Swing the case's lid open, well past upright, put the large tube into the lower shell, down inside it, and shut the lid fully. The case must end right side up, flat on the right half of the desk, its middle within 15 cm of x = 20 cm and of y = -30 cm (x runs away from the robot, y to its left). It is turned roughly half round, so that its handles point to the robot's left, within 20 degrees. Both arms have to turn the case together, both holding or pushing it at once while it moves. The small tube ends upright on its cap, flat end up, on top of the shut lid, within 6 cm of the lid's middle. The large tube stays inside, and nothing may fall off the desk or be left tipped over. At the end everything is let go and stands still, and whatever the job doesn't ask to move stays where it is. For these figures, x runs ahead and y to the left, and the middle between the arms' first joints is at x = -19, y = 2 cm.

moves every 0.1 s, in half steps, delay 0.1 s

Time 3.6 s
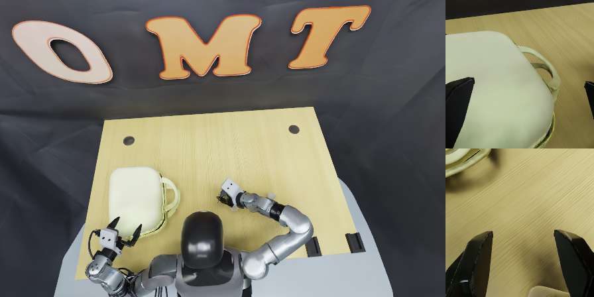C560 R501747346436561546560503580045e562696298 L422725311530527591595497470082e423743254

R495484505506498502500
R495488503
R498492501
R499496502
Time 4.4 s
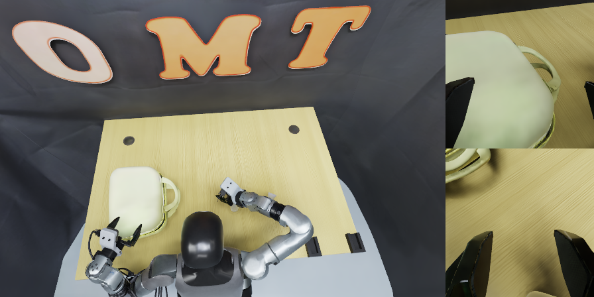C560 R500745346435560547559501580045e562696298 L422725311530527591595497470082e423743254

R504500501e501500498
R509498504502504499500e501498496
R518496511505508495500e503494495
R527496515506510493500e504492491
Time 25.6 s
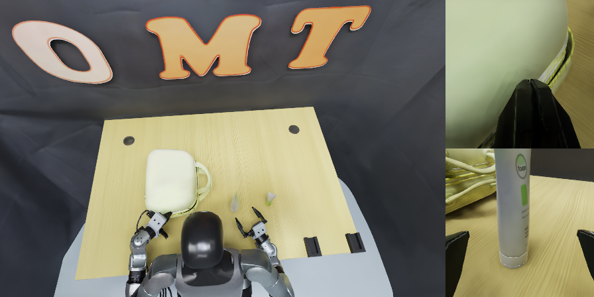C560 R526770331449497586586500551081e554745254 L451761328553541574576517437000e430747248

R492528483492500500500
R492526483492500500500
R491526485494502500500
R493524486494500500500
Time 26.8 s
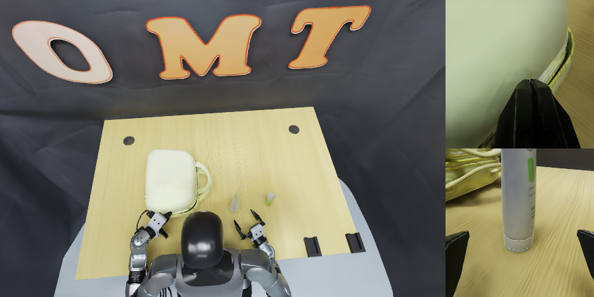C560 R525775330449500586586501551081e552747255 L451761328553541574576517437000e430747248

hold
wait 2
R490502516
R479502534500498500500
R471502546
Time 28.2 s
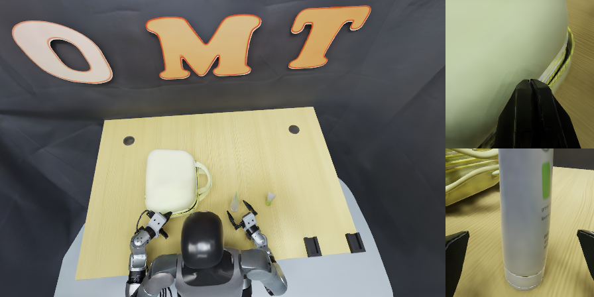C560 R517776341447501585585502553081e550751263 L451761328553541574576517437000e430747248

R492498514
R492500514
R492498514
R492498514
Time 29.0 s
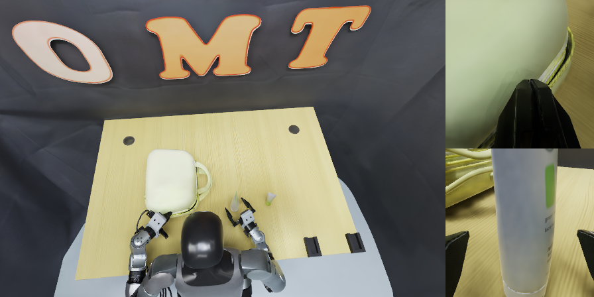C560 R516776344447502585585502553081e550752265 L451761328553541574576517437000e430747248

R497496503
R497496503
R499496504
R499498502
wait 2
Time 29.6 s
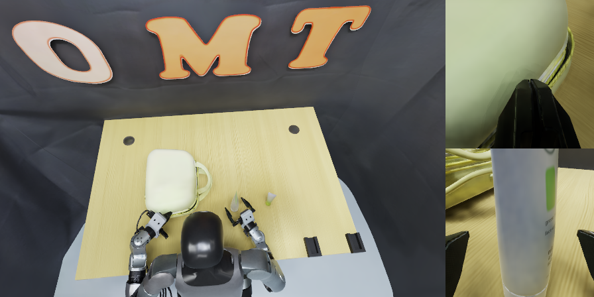C560 R515776344447501585585502553081e549752266 L451761328553541574576517437000e430747248

hold
R500500500502500501460 L507500489501510502530
R500500500500500500460 L515502481501516504530
R500498500501500498460 L518504478502520507521
R500498500501500498477 L520506480502520507505
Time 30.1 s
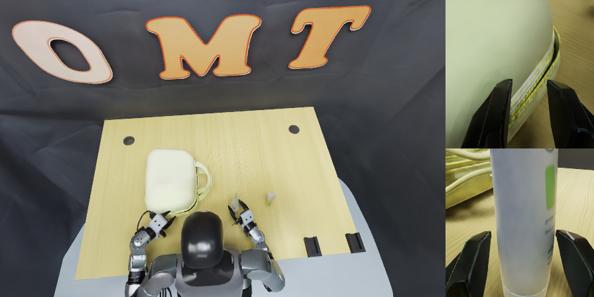C560 R515776344448501585585502552042e549752266 L453760326558540571571518432027e430746248

R500500500500500500488 L526508480502520509500
R500500500500500500488 L527510482504520509500
R500500500500500500488 L531510485506520510500
L532512490506520510500
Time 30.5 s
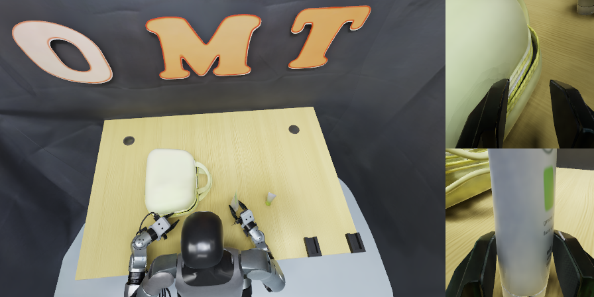C560 R515776344448501585585502552037e549752266 L457761323564541565562523425029e429745247

L529516491505516512500
L531516494505514512500
R500488500501494498490 L532516496509512513500
R498476501501490498490 L534514497509512513500
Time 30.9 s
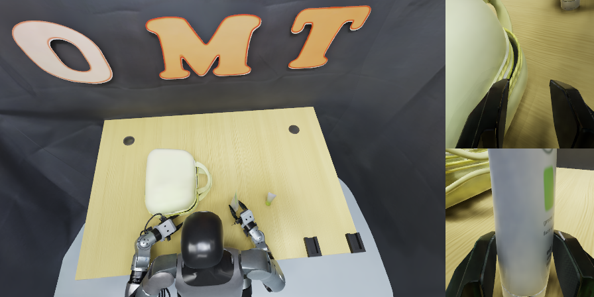C560 R516776344447501585585501553037e550752266 L462763322567543561553530421029e429745247

R495466503501486498490 L534514497511510513500e495496505
R495460505502488501490 L534514497509510513500e493498504
R498466506501490498490 L532512498510510511500
R495466511503490497490 L532514498509510513500
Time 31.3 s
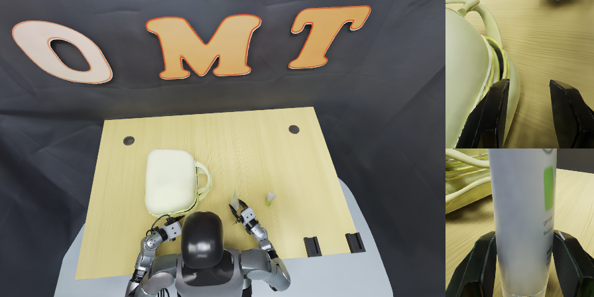C560 R515771345441503581581499559037e554750267 L467766321567545560546539420029e428745248

R494466515504488493490 L533512500510510515500
R491464518506488491490 L535514499512512516500
R493464519504488491490 L533516499510510515500
R496474514503492495490 L523512498507508512500
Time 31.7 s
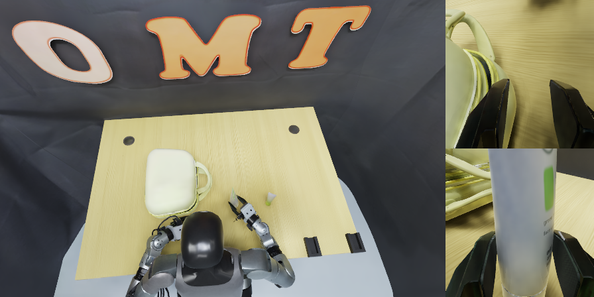C560 R514767347435506576575494565037e557747269 L472768322566547559537548420029e428746250

R496476515503492495490 L524510504507506512500
R492474521506490493490 L525510509510508515500
R489468526507488489490 L530512510514508518500
R490474522506490491490 L527512507510508517500
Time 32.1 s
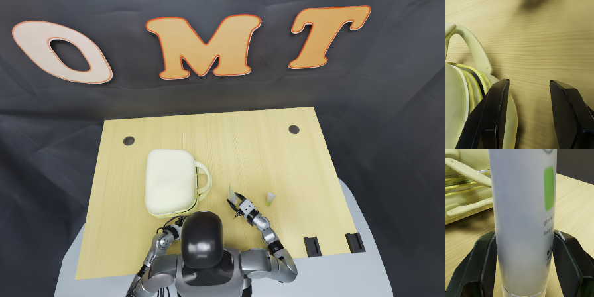C560 R512764349430508571570489571037e559746273 L476769323565548559529556422029e428748253

R490474520504492491490 L526510511510506517500
R490472522504490491490 L527506515512506518500
R489470524504488491490 L529508516513506520500
R493474519504492493490 L522506510510506517500
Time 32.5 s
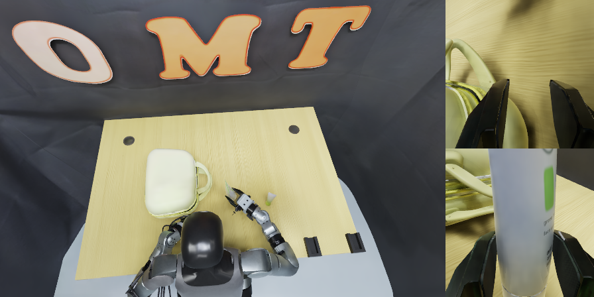C560 R509760352426512566564483575037e561744279 L480770326562551560519564426029e429751258

R493476519504492493490 L520506511509504519500e522522518
R490474520504490491490 L521504516511504520500e527524524
R489466524504488491490 L523502523513504522500
R496474522502492492490 L516504517509504519500
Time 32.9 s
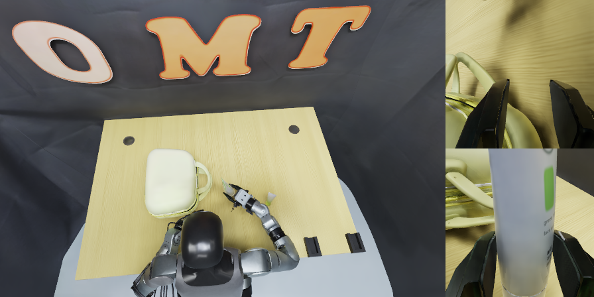C560 R507757355422515560557478579037e562742284 L484771330558553562510571431029e433755262

R496476522502494492490 L516502519511500520500
R494472523504492491490 L515500523515500523500
R493470525504492491490 L516496527516500525500
R495472526504492493490 L510492525518500525500
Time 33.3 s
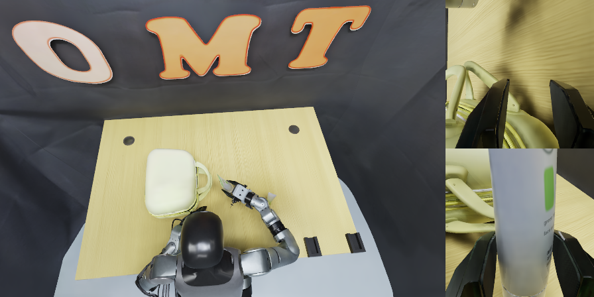C560 R505754358419519555549473583037e562740289 L486770334551555566499577437029e436757268

R496474524502494492490 L508486525521498524500
R498474522504496493490 L506484522521498524500
R502480515 L505482520522496520500
R505484512 L501480519522496518500e517508507
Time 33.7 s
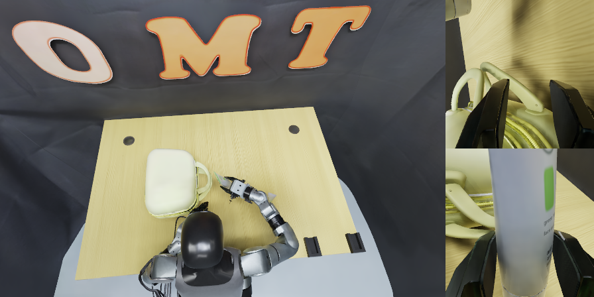C560 R503751360417524550543471585037e561738294 L487768338543554573488583446029e438758272

R506484510 L500478516521496514500
R505484512 L500480515520498511500
R505484512 L498482514518498511500
R505482512 L501482513518498511500
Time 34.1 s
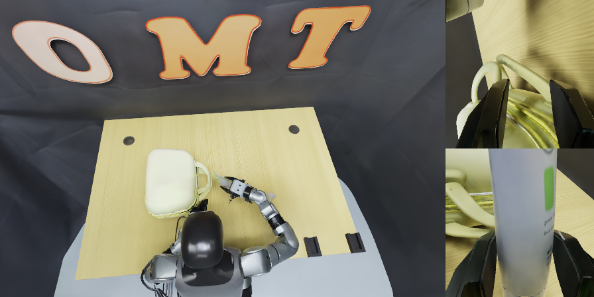C560 R503751360417524550543471585037e561738294 L485766341536549579482587454029e440759273

R504484509 L501480513518498509500
R502488507 L501482511517498507500
R503494503 L501482511515498506500
R501496502 L501484511513498506500
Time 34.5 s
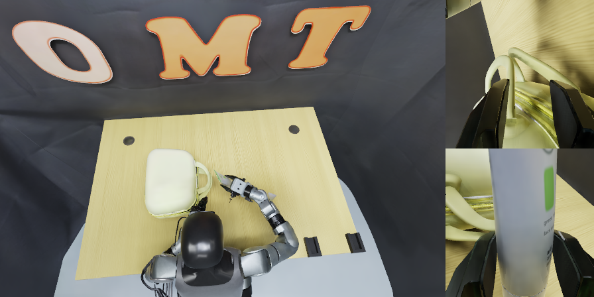C560 R503750361417523551544470585037e561737294 L484764343532544584478590461029e440759274

L502486507511500505500
L503488505509500504500
L502488507510500503500
L502490507510500503500
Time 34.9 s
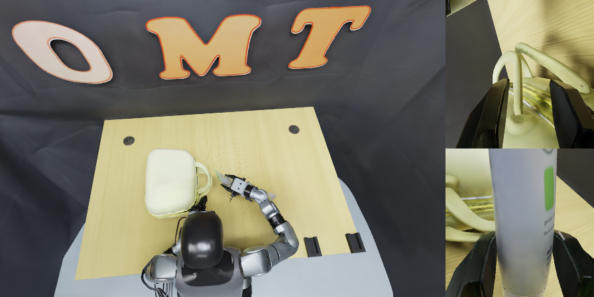C560 R503749362417523552544469584037e561737294 L484763345530541586476591465029e440759274

L502488507512500503500
L500488508512500503500
L500488508511500505500
L500490506509500504500
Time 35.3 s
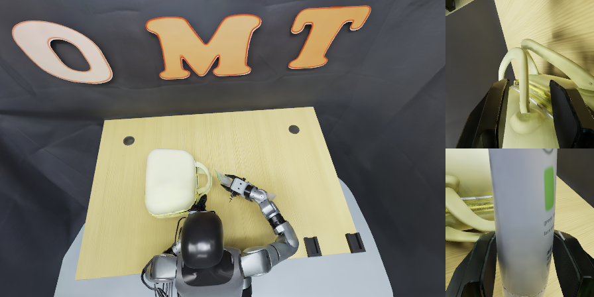C560 R503749362417523552544469584037e561737294 L483762346529538588474592469029e440759274

L500488508509500504500
L500488508511500505500
L500488508511498505500
L500488508512498503500
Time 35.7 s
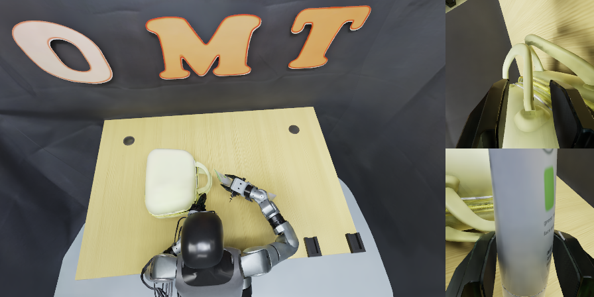C560 R503749362417523552544469584037e561737294 L482761347527535590472592472029e440759274

L501490504510500503500
L503492503506500502500e493496511
L504492501e495498511
L504494501
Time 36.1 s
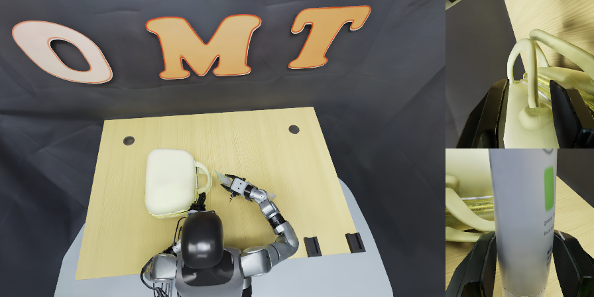C560 R503749362417523552544469584037e561737294 L482760348526532591471592475029e439759275

L504496499
L506494500
L504494501
L502496501
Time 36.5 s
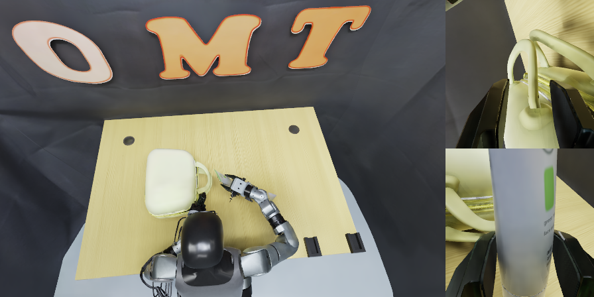C560 R503749362417523552544469584037e561737294 L482760348526532591470592476029e439759275

hold
hold
L503504511502498501500
L507510520504494501500
L508516525504492501500
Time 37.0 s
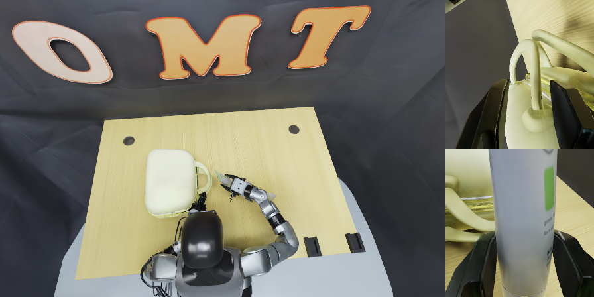C560 R503749362417523552544469584037e561737294 L483760349525531592471593477029e440759276

L506518524503494503500
L504516524503494503500
L503514521503492503500
L503510519504492501500
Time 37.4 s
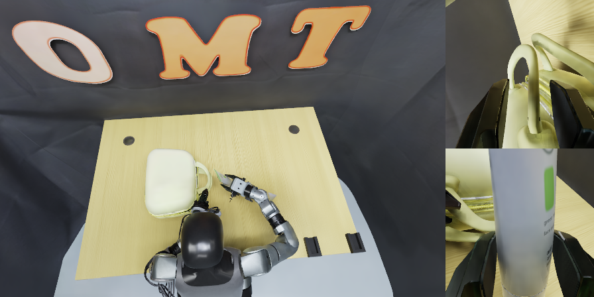C560 R503749362417523552544469584037e561737294 L484763353521529593471593478029e444760279

L501508519503492503500e506498522
L502508517501494502500e504496526
L502510515502496501500
L500512508498496499500
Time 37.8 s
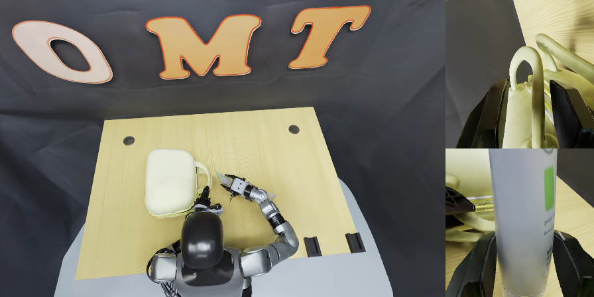C560 R503749362417523552544469584037e561737294 L484764357517527595470593479029e446760282

L501508511500496500500
L503504511500496500500
L501502511502496501500
L501500511502494501500e501494519
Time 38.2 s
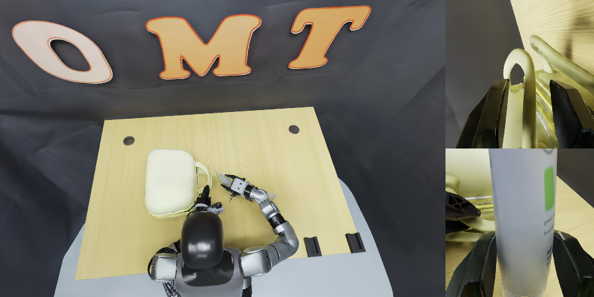C560 R503749362417523552544469584037e561737294 L485765358514527595471593478029e447760283

L499500510e501494521
L502504509
L498510506498496499500
L499504510
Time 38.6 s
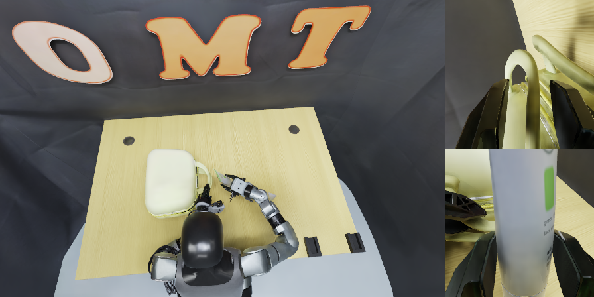C560 R503749362417523552544469584037e561737294 L485765360512526596471593478029e448759286

L501502511500496500500
L501500511500496500500
L499502510500494500500e504494518
L497500510e501494519
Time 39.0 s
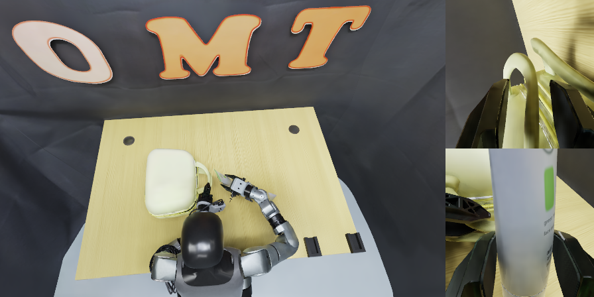C560 R503749362417523552544469584037e561737294 L485766362510526596471593478029e449759287

L500504508500496500500
L498508506
L498502506
L501500504
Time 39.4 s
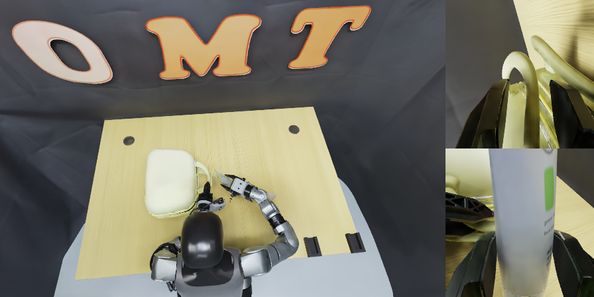C560 R503749362417523552544469584037e561737294 L484766363507525596471593478029e450758289

hold
hold
L499480502501500490495
L496458501502498484495
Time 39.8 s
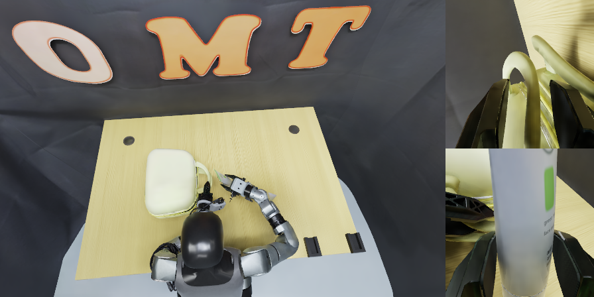C560 R503749362417523552544469584037e561737294 L484766363507525596472593478029e450758289

L492440500504498478492
L487436501506498477492
L485430502507500475492
L482430504507500475492
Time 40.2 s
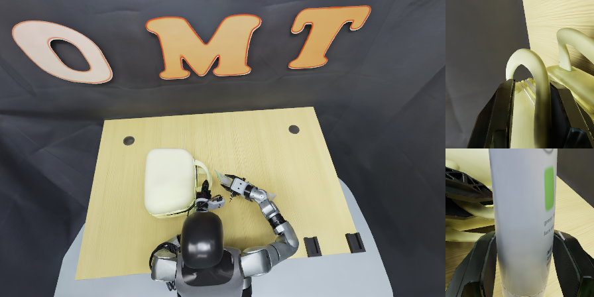C560 R503749362417523552544469584037e561737294 L484758363510524597483596478019e448758290

L475418502506500469492
L469408500507500465493
L459398499507500458495
L451396499507500456495
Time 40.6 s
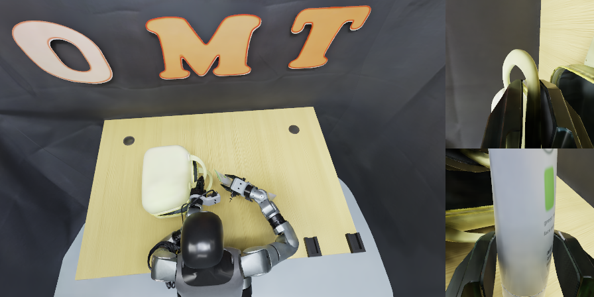C560 R503749362417523552544469584037e561737294 L480745363514520597502598479010e446756292

L443400497506500454495
L437406496504502453495
L431412496504502455506
L424418496504502455500
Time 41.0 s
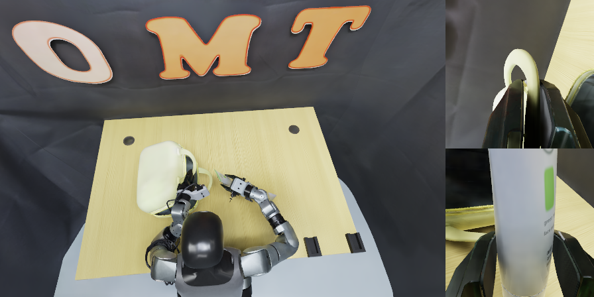C560 R503749362417523552544469584037e561737294 L471728363519513597529594482009e442753295

L421424495504502455500
L417428494504502455500
L417438494503502457500
L417444494504502460500
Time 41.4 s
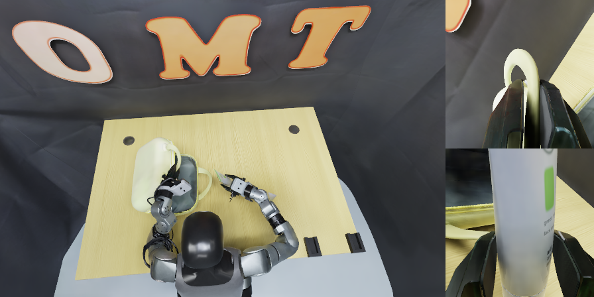C560 R503749362417523552544469584037e561737294 L457715362522506597553583483009e438750298

L435460495503502472500
L453474498503502480500
L465482499502500486500
L467482500501500488500
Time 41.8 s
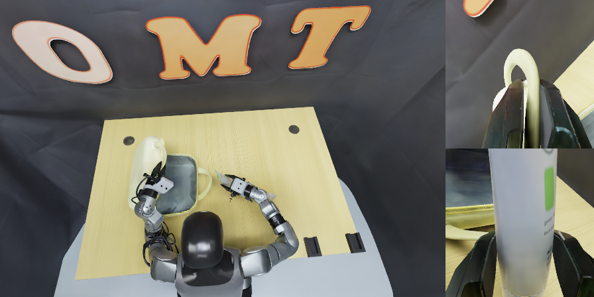C560 R503749362417523552544469584037e561737294 L447709361523500597567572484009e437749299

L473486499501500490500
L473486499503500490500
L471486499503500490500
L467486500501500488500
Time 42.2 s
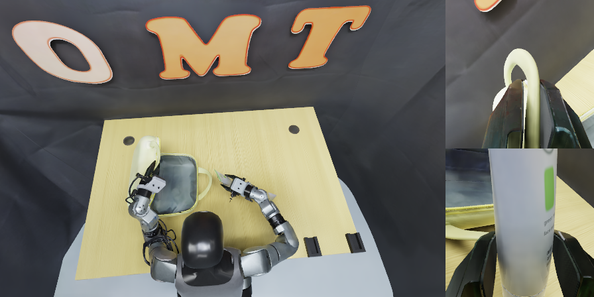C560 R503749362417523552544469584037e561737294 L442707361522497597573567485009e437748300

L467484500501500488500
L473488499503500490500
L473490499503500490500
L471490499503500490500
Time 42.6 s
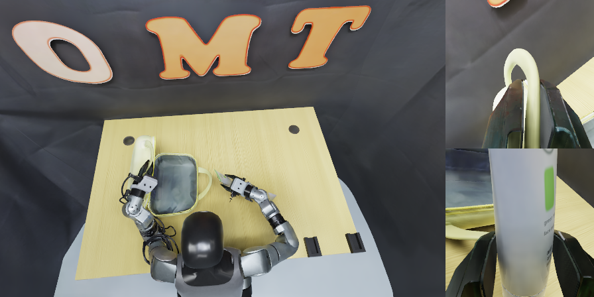C560 R503749362417523552544469584037e561737294 L437705361522495597578561486009e436747301

L468490498502500486500
L465490499502500486500
L473492499501500490500
L473494499501502490500
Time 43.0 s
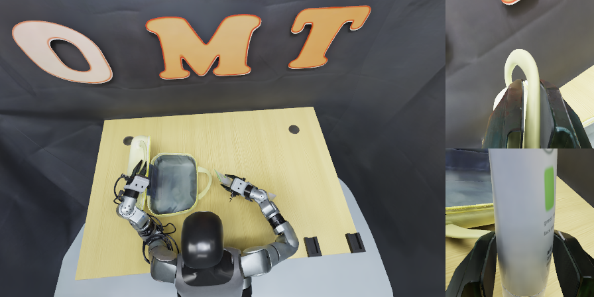C560 R503749362417523552544469584037e561737294 L431704360520492598583555487009e436746301

L471494499501502490500
L467494500499502487500
L469494500499502487500
L475496500501500490500
